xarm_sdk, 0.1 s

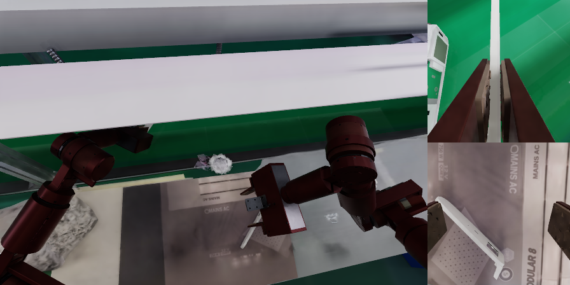R 327 -164 113, 0 34 -94, 100 0 0, 74. L 640 112 44, 53 -37 -76, -57 -82 0, 5. Base. Head -10 64. Camera 273 -14 655, 42 -15 -89, -17 -98 8
right.set_servo_cartesian([327.5, -164.3, 112.9, -179.8, -19.9, 90.2])
right.set_gripper_position(845)
left.set_servo_cartesian([639.6, 112.2, 43.6, 179.9, -40.1, -35.0])
left.set_gripper_position(54)
base.move(0.0, 0.0, 0.0)
head.move(-10.1, 64.0)

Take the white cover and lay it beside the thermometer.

right.set_servo_cartesian([327.5, -164.3, 112.9, -179.9, -19.9, 90.3])
right.set_gripper_position(847)
left.set_servo_cartesian([639.8, 112.1, 32.0, 179.5, -40.1, -34.5])
left.set_gripper_position(0)
base.move(-0.1, 0.0, 0.0)
